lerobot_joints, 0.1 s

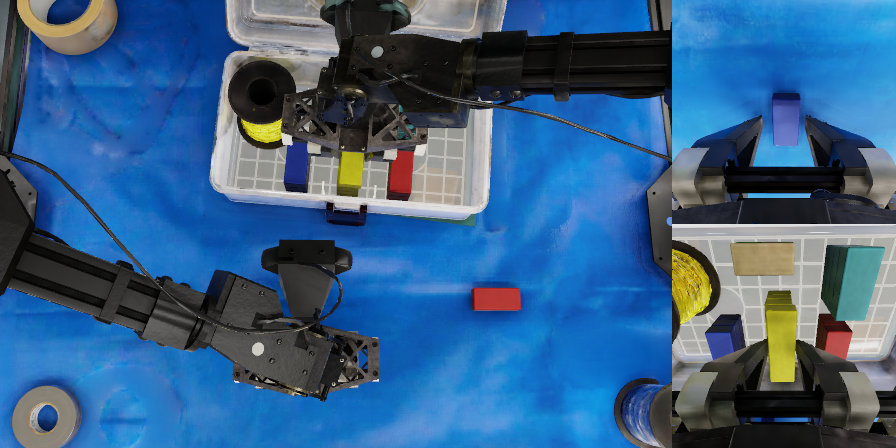R joints -10 27 -3 0 67 84, 85 -12 69, 0 -1 -100, -9 -100 1, 26. L joints -20 31 2 0 59 -110, -155 40 18, 1 2 -100, 1 -100 -2, 39. Camera -159 6 787, 21 0 -98, 0 -100 0
{"right_j1.pos": -10.4, "right_j2.pos": 27.1, "right_j3.pos": -3.0, "right_j4.pos": 0.3, "right_j5.pos": 66.5, "right_j6.pos": 84.1, "right_grip.pos": 41, "left_j1.pos": -19.7, "left_j2.pos": 30.6, "left_j3.pos": 1.7, "left_j4.pos": -0.5, "left_j5.pos": 58.8, "left_j6.pos": -110.2, "left_grip.pos": 62}

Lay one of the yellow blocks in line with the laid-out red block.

{"right_j1.pos": -10.4, "right_j2.pos": 27.1, "right_j3.pos": -3.0, "right_j4.pos": 0.4, "right_j5.pos": 66.5, "right_j6.pos": 84.0, "right_grip.pos": 23, "left_j1.pos": -19.6, "left_j2.pos": 26.7, "left_j3.pos": -0.5, "left_j4.pos": -0.3, "left_j5.pos": 63.0, "left_j6.pos": -110.3, "left_grip.pos": 63}
